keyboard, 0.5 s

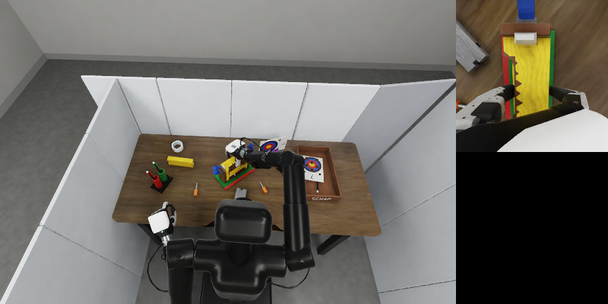R 19 1132 721, -11 99 -9, -60 1 80, 43, tips -6 110 185, -5 172 180, -14 122 115, -33 124 111, -52 127 109. L -278 1117 454, 22 46 86, -44 -74 51, 1, tips 9 134 173, 7 153 171, 17 124 115, 36 124 110, 55 128 108. Camera 1253, -1 82 57, 100 1 0

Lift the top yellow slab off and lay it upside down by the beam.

R> a4 r59 x43 L> d100 r80 w54 i19 e27 l17 z48 thumb 1 -22 10 index 1 17 7
